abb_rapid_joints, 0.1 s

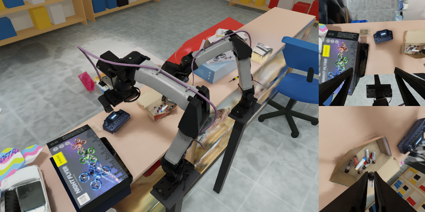R joints 48 110 81 -34 4 -91, 312 27 100, 34 29 -90, 58 69 44, 12. L joints 12 75 90 -80 6 12, 274 351 294, 44 -1 -90, -2 -100 0, 90. Camera -289 714 857, 51 -55 -66, -73 -68 0
T_ROB_R: MoveAbsJ [48.4,110.0,80.6,-34.5,3.6,-91.4], vmax, fine, tool0;
T_ROB_R: g_MoveTo 12.5;
T_ROB_L: MoveAbsJ [12.3,75.2,89.9,-79.7,6.1,12.2], vmax, fine, tool0;
T_ROB_L: g_MoveTo 89.6;

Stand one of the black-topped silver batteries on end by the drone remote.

T_ROB_R: MoveAbsJ [48.0,110.3,81.5,-32.6,0.3,-86.3], vmax, fine, tool0;
T_ROB_R: g_MoveTo 0.0;
